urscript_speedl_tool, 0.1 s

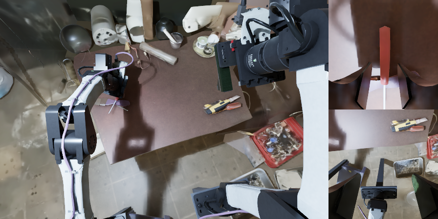R 181 394 238, -11 88 45, 98 1 22, 87. L -217 778 402, 13 91 39, 95 0 -31, 43. Camera 800, 0 93 38, 100 0 0

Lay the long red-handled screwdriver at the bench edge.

speedl(in_tool([0.000, 0.000, 0.000, 0.00, 0.00, 0.00]), a=5) # right
rq_move(0) # right
speedl(in_tool([0.000, 0.000, 0.000, 0.00, 0.00, 0.00]), a=5) # left
rq_move(145) # left
